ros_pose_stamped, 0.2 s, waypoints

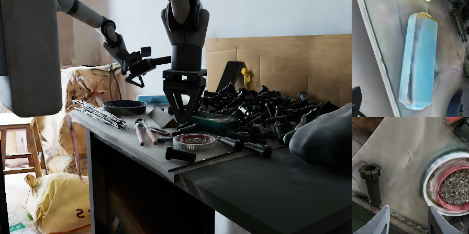R 213 -226 76, -2 3 -100, 77 64 0, 34. L 471 383 88, 30 -68 -67, -34 -73 59, 89. Camera -178 -750 210, 57 80 -20, 82 -58 0
right_pose: {position: {x: 0.2135, y: -0.2260, z: 0.0761}, orientation: {x: -0.423, y: -0.906, z: -0.011, w: 0.017}}
right_gripper: {position: 0.0345}
left_pose: {position: {x: 0.4711, y: 0.3831, z: 0.0879}, orientation: {x: 0.907, y: -0.106, z: 0.209, w: 0.350}}
left_gripper: {position: 0.0893}

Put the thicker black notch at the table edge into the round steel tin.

right_pose: {position: {x: 0.1992, y: -0.2430, z: 0.0695}, orientation: {x: -0.409, y: -0.913, z: -0.007, w: 0.009}}
right_gripper: {position: 0.0351}
